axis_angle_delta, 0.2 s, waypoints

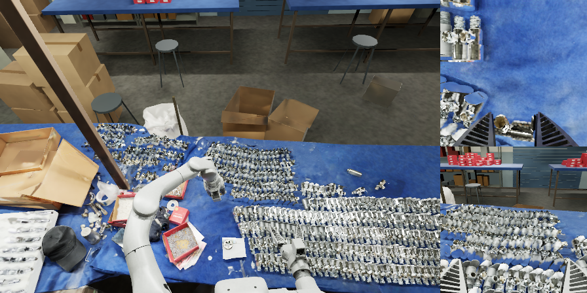R 341 -263 201, 93 -1 -36, -1 -100 0, 119. L 577 34 117, 13 -11 -99, -11 99 -12, 50. Camera -47 42 1301, 63 -3 -77, -8 -100 -3

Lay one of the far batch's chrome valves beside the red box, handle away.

left position: -1.1 1.8 0.0; rotation: 0.17 0.02 -0.98 10.1; gripper: 3.5
